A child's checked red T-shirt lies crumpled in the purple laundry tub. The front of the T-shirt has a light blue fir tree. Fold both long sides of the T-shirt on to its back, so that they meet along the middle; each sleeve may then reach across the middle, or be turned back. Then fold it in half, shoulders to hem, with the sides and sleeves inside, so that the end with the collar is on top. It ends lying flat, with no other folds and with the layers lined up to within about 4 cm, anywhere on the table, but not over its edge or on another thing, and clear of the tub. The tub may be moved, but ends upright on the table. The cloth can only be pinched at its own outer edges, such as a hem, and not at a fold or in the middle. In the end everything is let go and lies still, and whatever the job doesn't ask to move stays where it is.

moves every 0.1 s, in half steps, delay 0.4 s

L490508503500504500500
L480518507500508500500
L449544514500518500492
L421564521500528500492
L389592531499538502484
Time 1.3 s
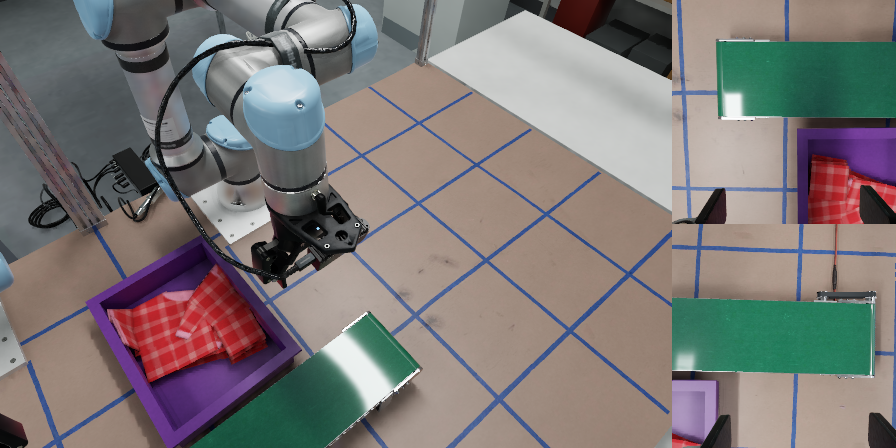C551 R404646269508599488425498434087 L488648344501600502423502436088

L365612538499546502484
L349626543499552502481
L339634546497556500483
L334638547497558500481
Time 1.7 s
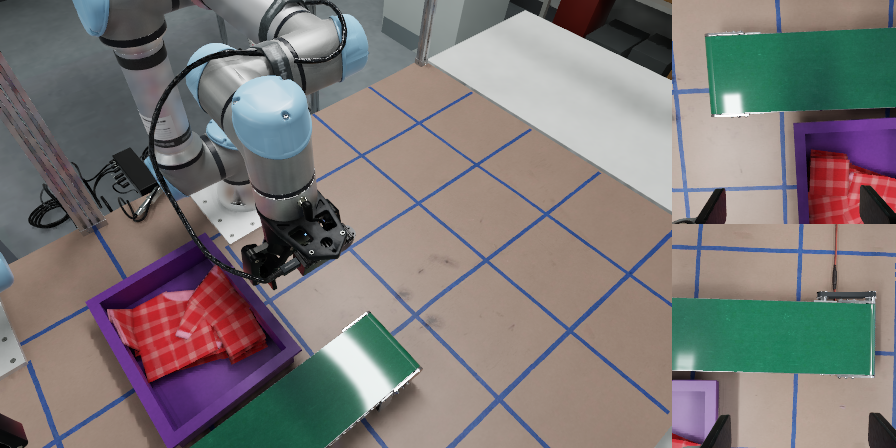C551 R404646269508599488425498434087 L481654346501600502418502442082

L332640548497558500483
L332640548499558502481
L331640550499558502484
L331640550499560502481
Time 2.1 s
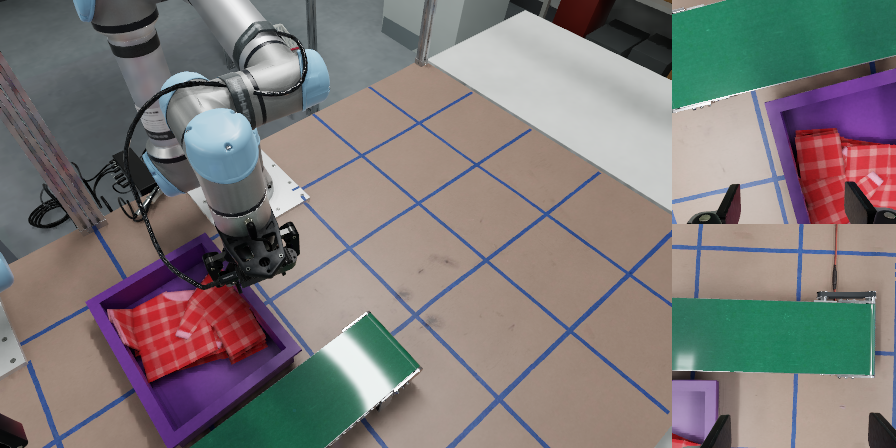C551 R404646269508599488425498434087 L463669351501600502408502462066

L331642550499560502483
L341634547499556502483
L350624544499552502485
L380600535499542502489
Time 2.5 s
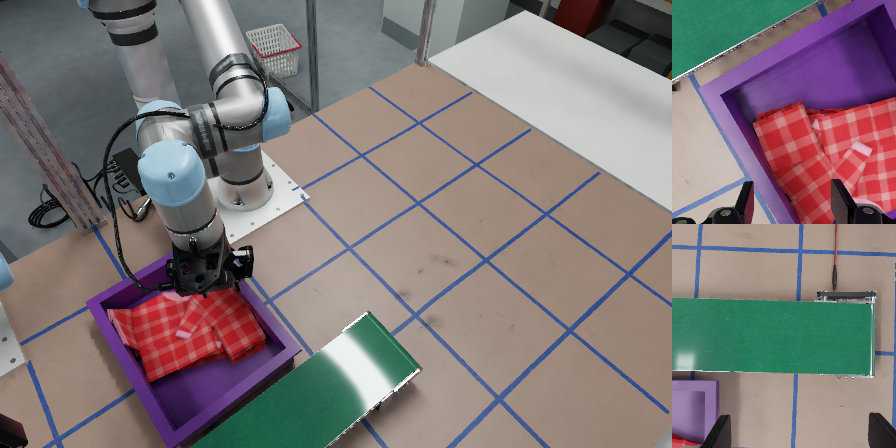C551 R404646269508599488425498434087 L443686357501600501401501485049

L407578527499532502491
L440550519499522502500
L464530510500512500500
L481516505500506500500
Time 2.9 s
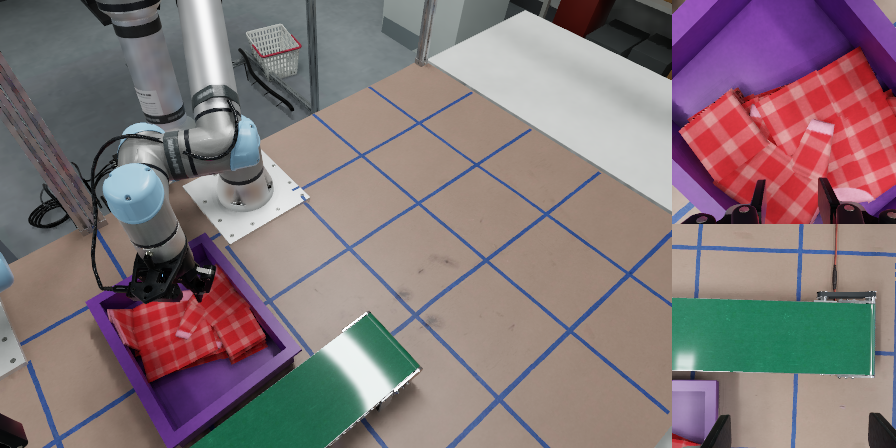C551 R404646269508599488425498434087 L424702362500600501400500508034

L490508503
L494504501
hold
hold
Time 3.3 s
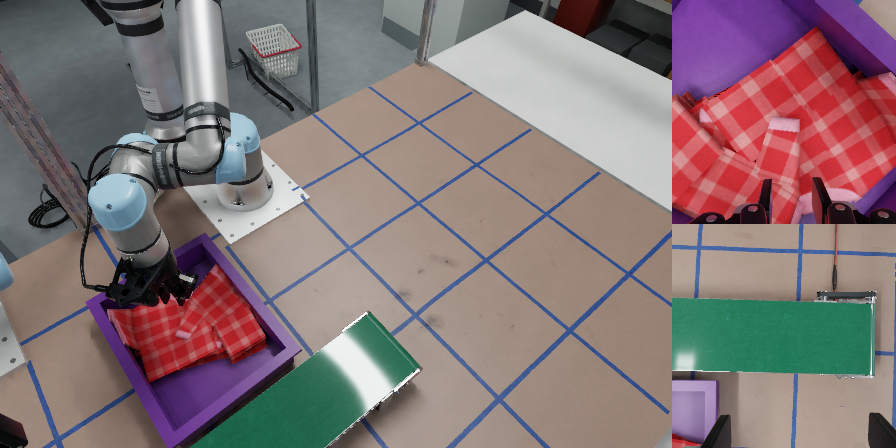C551 R404646269508599488425498434087 L417708364500600500401500517030

hold
hold
hold
L500520500
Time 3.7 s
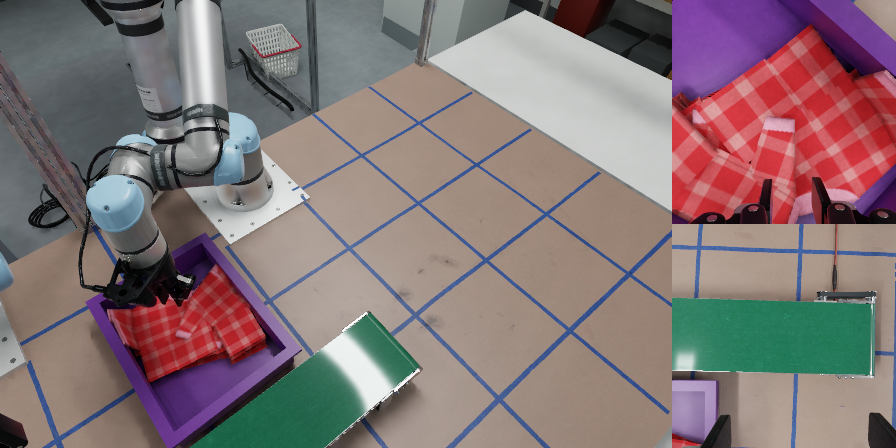C551 R404646269508599488425498434087 L416709364500600500401500517030

L500540497
L498568496
L495590496
L497596498
L498596499
L500582500
L500570500
L500550500
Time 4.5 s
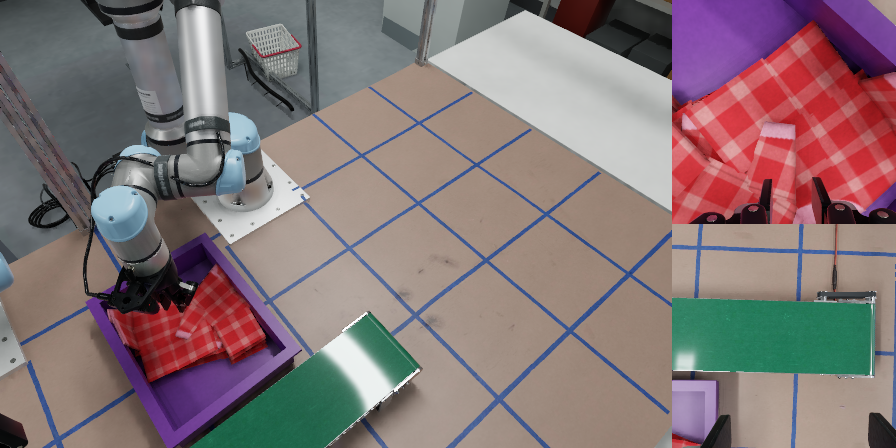C551 R404646269508599488425498434087 L416717364500600500401500517030

L500536500
L500522500500500500485
L500514500500500500485
L500508500500500500470
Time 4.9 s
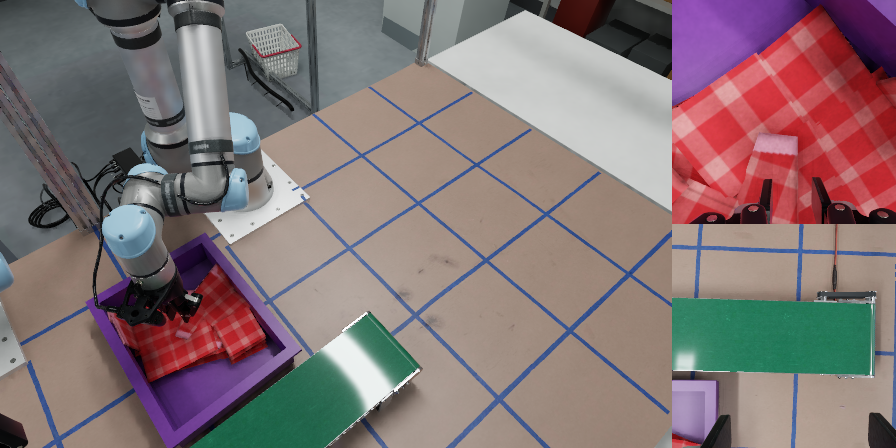C551 R404646269508599488425498434087 L416727364500600500401500517030

L500504500500500500470
L500502500500500500480
L500502500500500500485
L500502500500500500488
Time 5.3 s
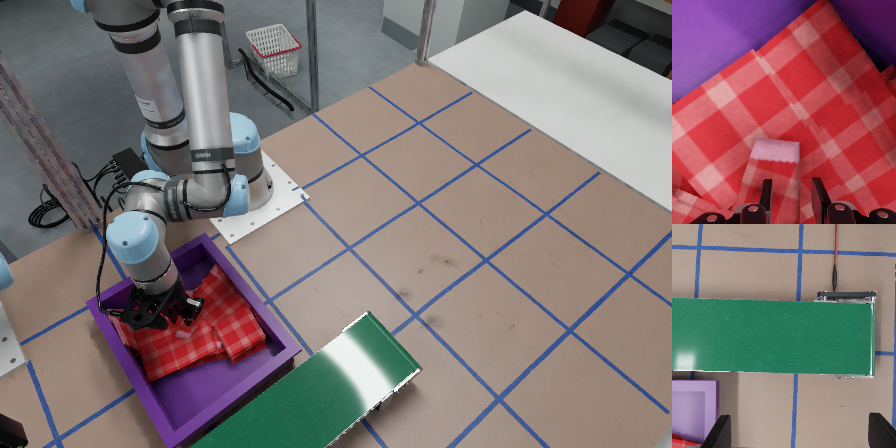C551 R404646269508599488425498434087 L416730364500600500401500517020

L500500500500500500488
L500500500500500500488
hold
hold
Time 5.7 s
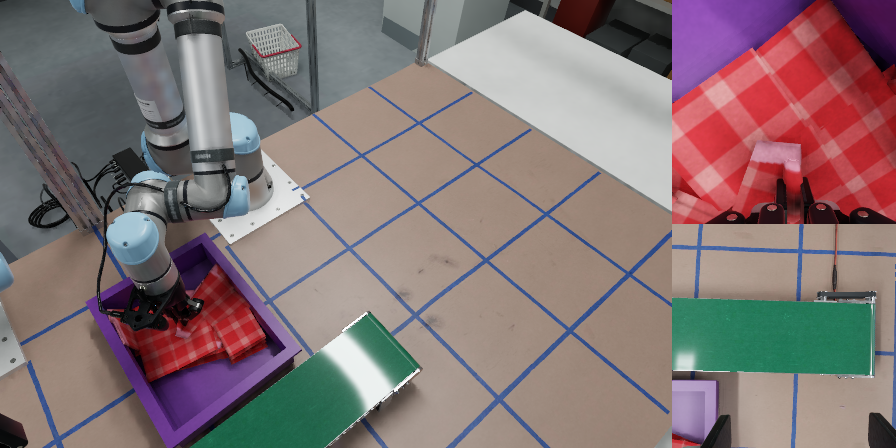C551 R404646269508599488425498434087 L416730364500600500401500517012

hold
L500488500494498505490
L498478499489496512490
L498446496472492524490
L498416493458488536490
L499380492446480537490
L501350488442472534490
L507322485444460520490
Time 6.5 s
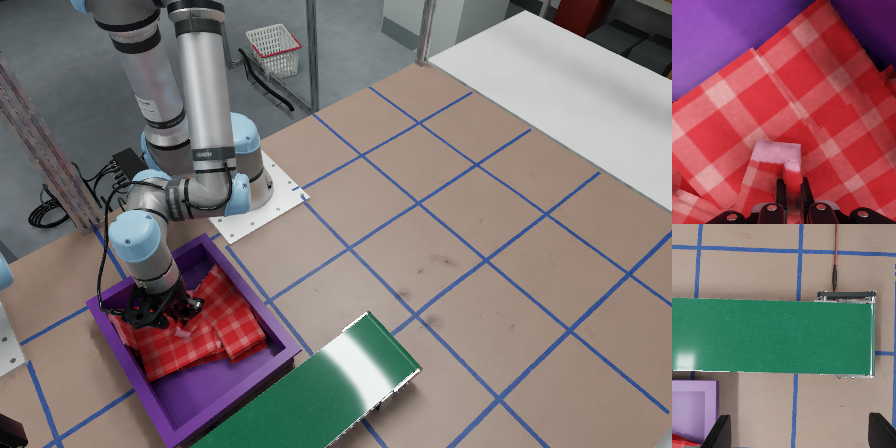C551 R404646269508599488425498434087 L416728364497600497401498516012

L512304484450452507490
L515290487460448497490
L516282489468450493490
L516276489476458492490
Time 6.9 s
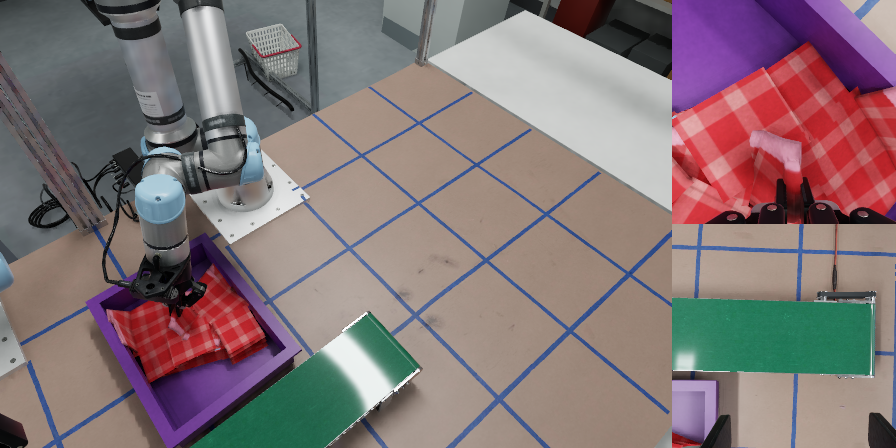C551 R404646269508599488425498434087 L416714363484596475401486509012

L514274491483466492490
L513272493489474494490
L512272494494480495490
L516272495496484495490
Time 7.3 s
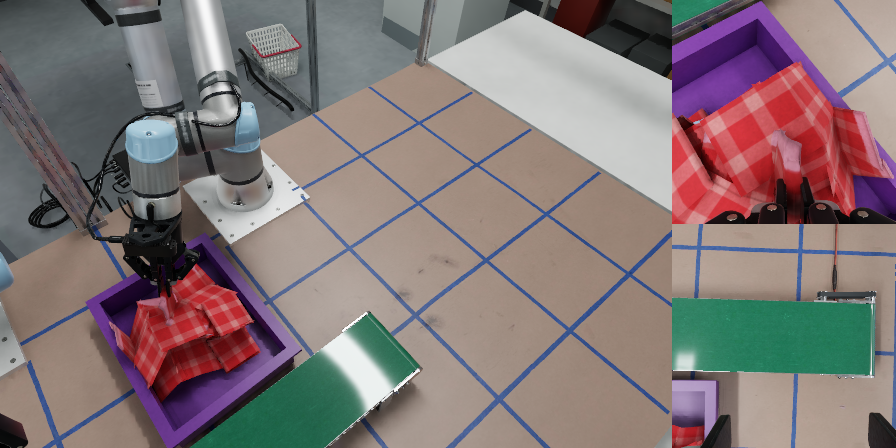C551 R404646269508599488425498434087 L418689361492590457401487490012

L520274497498488496490
L528276499500492497490
L536278502500494497490
L551282506
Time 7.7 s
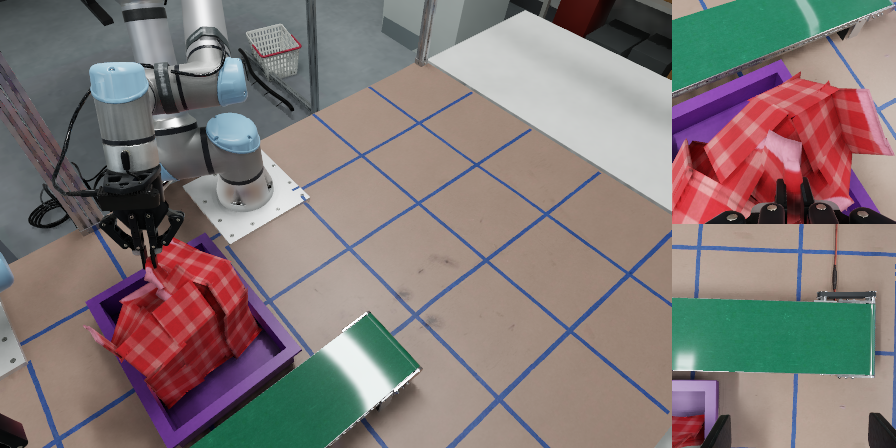C551 R404646269508599488425498434087 L419665359499589454403489481012

L561286509
L575292514
L584296519500502500490
L598308530500504500490
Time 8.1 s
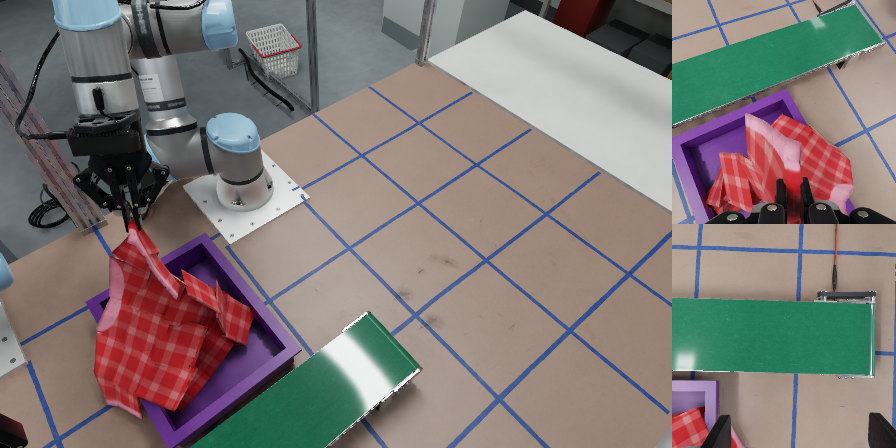C551 R404646269508599488425498434087 L423635359502588453403490477012

L609318538500506500490
L624332549500506500490
L636344559498508499490
L645366573498508499490
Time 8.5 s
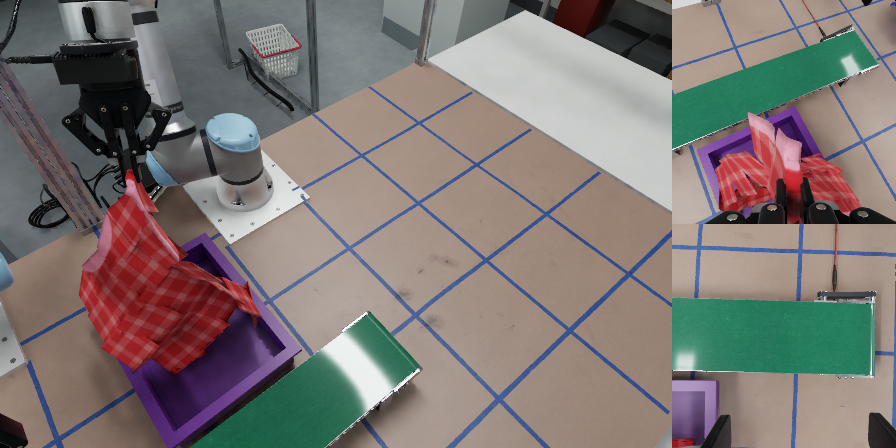C551 R404646269508599488425498434087 L432610360503588453403490477012

L651384582498508499490
L656414596498506499490
L655440606
L657474620498506499490
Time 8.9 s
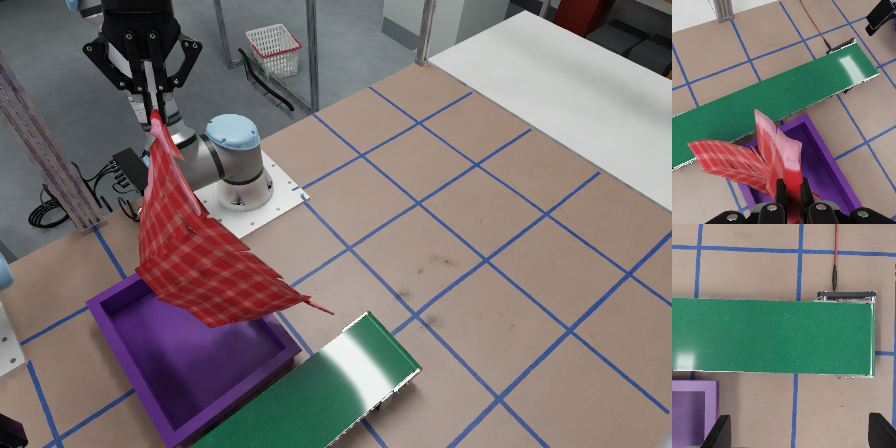C551 R404646269508599488425498434087 L448590366501589454403491479012

L656500632
L647516630
L637526627498504499490
L608524603
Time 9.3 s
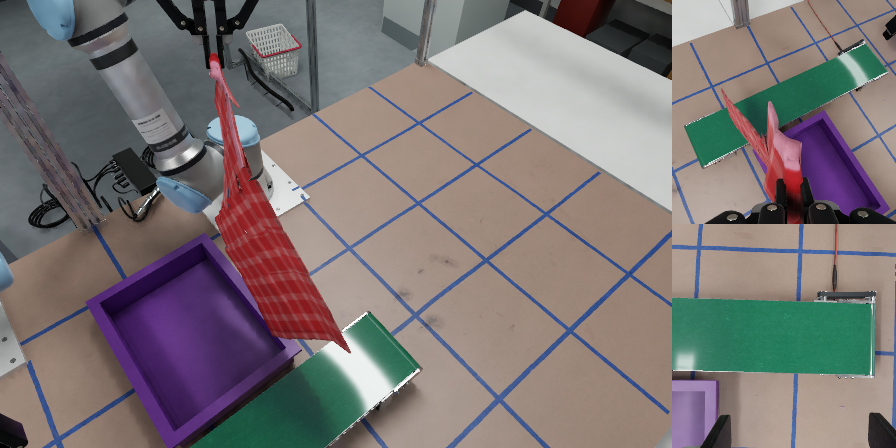C551 R404646269508599488425498434087 L467580378500589454402491482012

L584520582
L553514553
L531508531
L518504516
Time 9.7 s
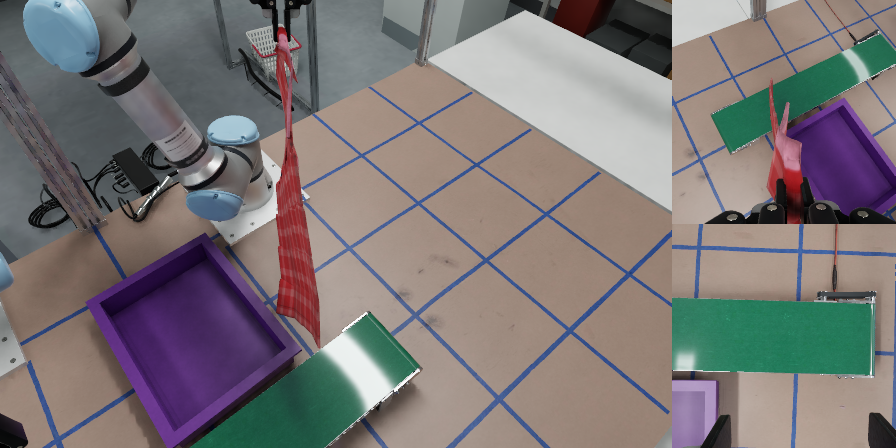C551 R404646269508599488425498434087 L485583393500589454402491484012

L508500506
L505500504
hold
hold
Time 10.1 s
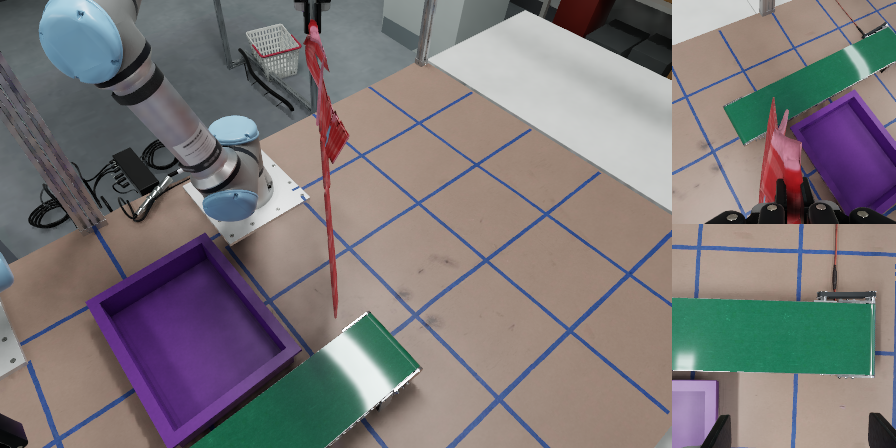C551 R404646269508599488425498434087 L491584400500588453402491485012

hold
hold
hold
hold
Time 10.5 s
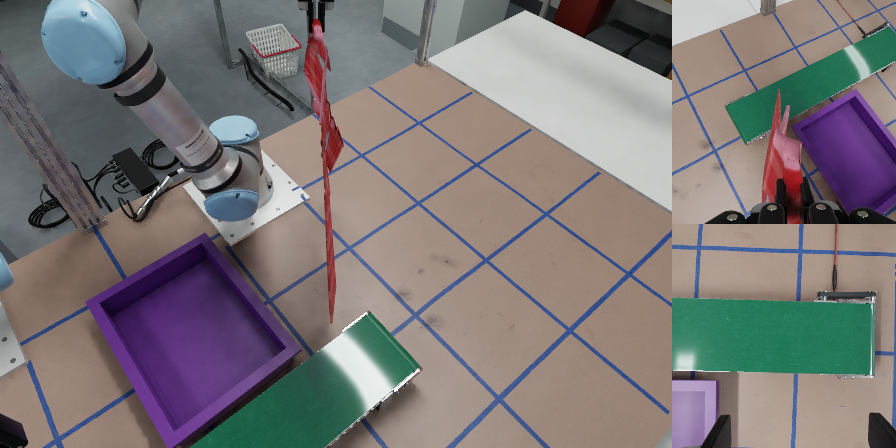C551 R404646269508599488425498434087 L492585400500588453402491485012

hold
hold
hold
hold
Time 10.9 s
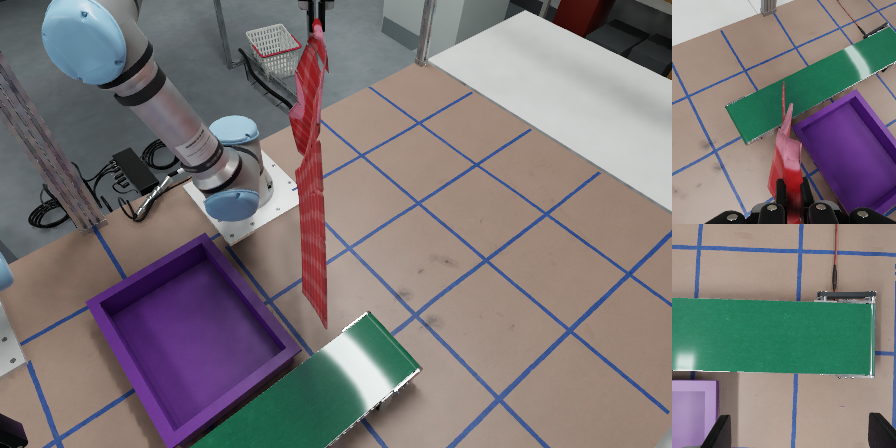C551 R404646269508599488425498434087 L492584400500588453402491484012

hold
hold
hold
hold
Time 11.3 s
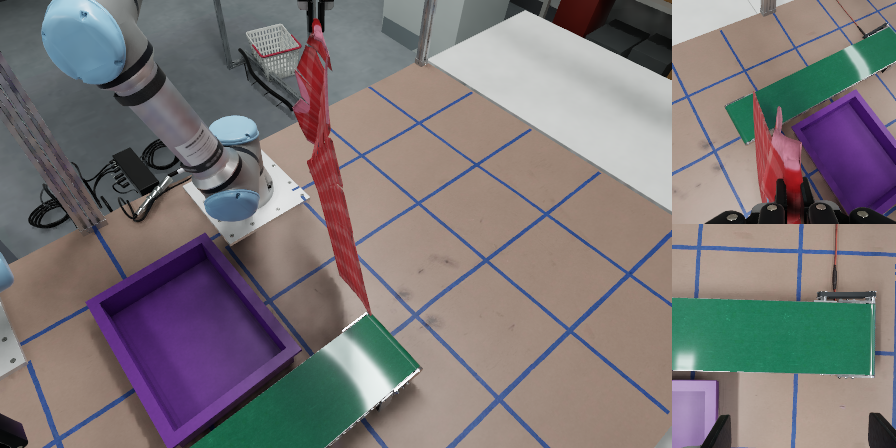C551 R404646269508599488425498434087 L492584400500588453402491485012

hold
hold
hold
hold
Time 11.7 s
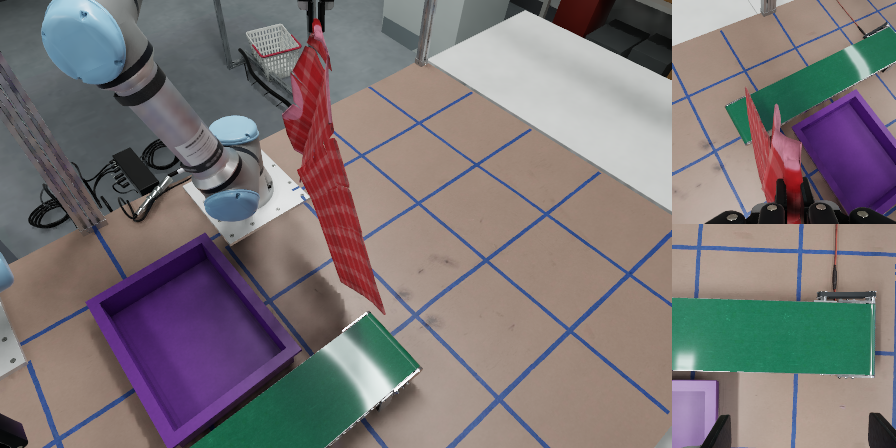C551 R404646269508599488425498434087 L492584400500588453402491485012

hold
hold
hold
hold
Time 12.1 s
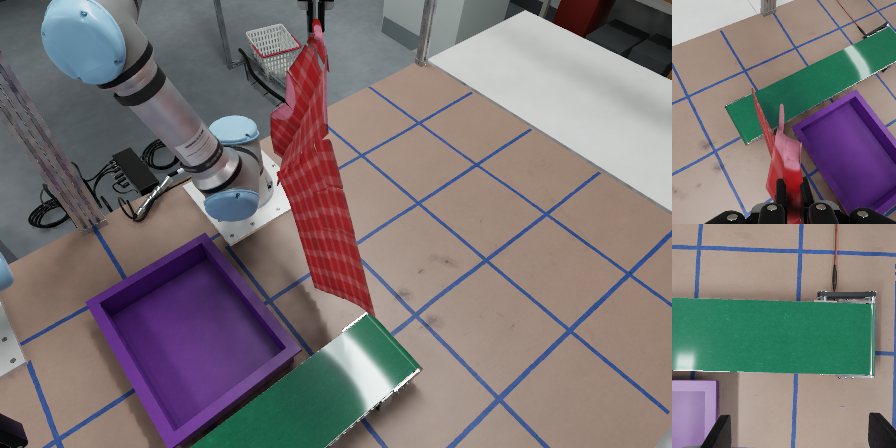C551 R404646269508599488425498434087 L492584400500588453402491485012

hold
hold
hold
hold
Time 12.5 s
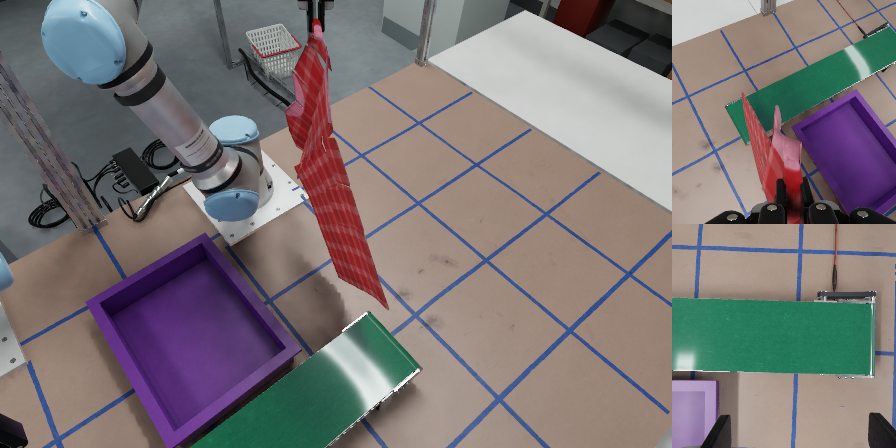C551 R404646269508599488425498434087 L492584400500588453402491485012

hold
hold
hold
hold
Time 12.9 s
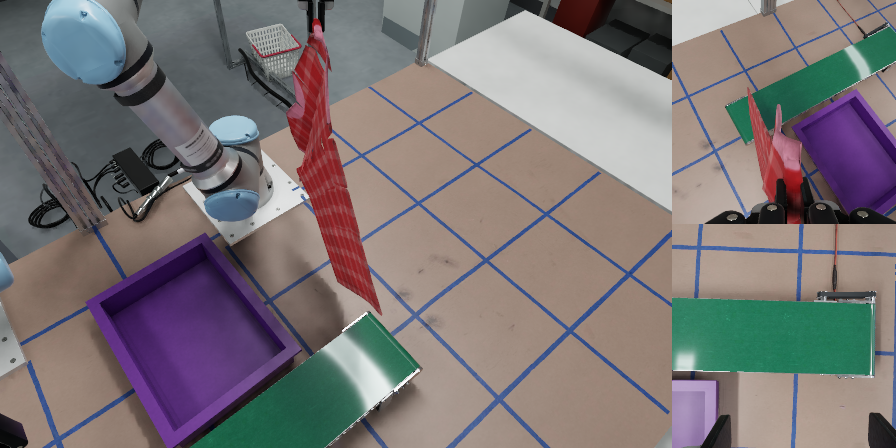C551 R404646269508599488425498434087 L492584400500588453402491485012

hold
hold
hold
hold
